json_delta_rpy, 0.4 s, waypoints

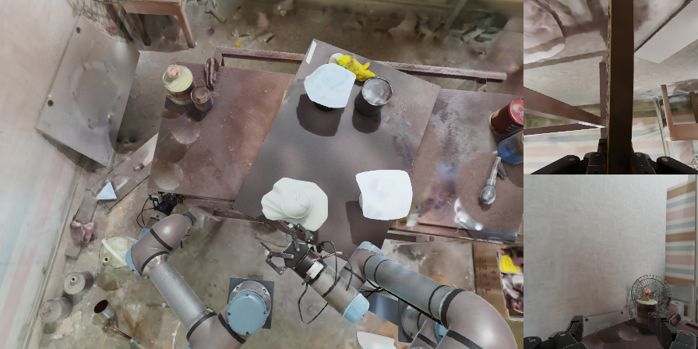R 235 258 1128, 60 80 -7, 80 -60 0, 76. L 470 731 424, 91 -25 -33, 29 96 6, 19. Camera 172 278 2103, 23 2 -97, 9 -100 0

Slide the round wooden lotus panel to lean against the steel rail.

{"right": {"position": {"x": 0.2, "y": -0.3, "z": -0.4}, "rotation": {"roll": -0.1, "pitch": 0.3, "yaw": 0.0}}, "left": {"position": {"x": 16.9, "y": -7.0, "z": 6.9}, "rotation": {"roll": -0.5, "pitch": -1.0, "yaw": -0.8}, "grip": 0.00}}
